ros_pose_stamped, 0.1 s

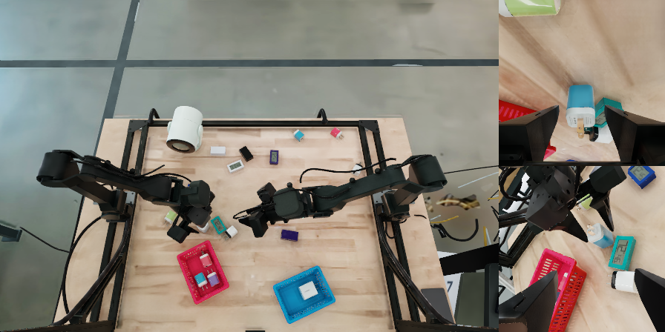R -49 28 151, 1 86 -51, 64 -40 -66, 54. L -43 180 35, -23 -35 -91, 85 -53 -1, 53. Camera -292 21 1027, 43 0 -91, 0 -100 0
right_pose: {position: {x: -0.0491, y: 0.0275, z: 0.1512}, orientation: {x: -0.817, y: -0.295, z: -0.172, w: 0.464}}
right_gripper: {position: 0.0536}
left_pose: {position: {x: -0.0433, y: 0.1796, z: 0.0352}, orientation: {x: 0.853, y: 0.474, z: -0.190, w: 0.102}}
left_gripper: {position: 0.0533}

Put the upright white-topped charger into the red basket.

right_pose: {position: {x: -0.0491, y: 0.0275, z: 0.1510}, orientation: {x: -0.818, y: -0.295, z: -0.172, w: 0.463}}
right_gripper: {position: 0.0542}
left_pose: {position: {x: -0.0440, y: 0.1774, z: 0.0290}, orientation: {x: 0.853, y: 0.475, z: -0.189, w: 0.102}}
left_gripper: {position: 0.0137}
